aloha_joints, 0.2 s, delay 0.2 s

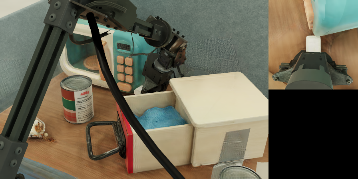R joints -5 39 -11 25 58 -98, 427 21 21, 7 32 -95, 99 -15 3, 27. Camera -130 -258 418, 74 43 -52, 50 -86 0
[-0.079, 0.689, -0.190, 0.434, 1.011, -1.715, 0.53]

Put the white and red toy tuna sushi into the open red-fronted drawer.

[-0.130, 0.456, -0.228, 0.325, 1.317, -1.762, 0.00]
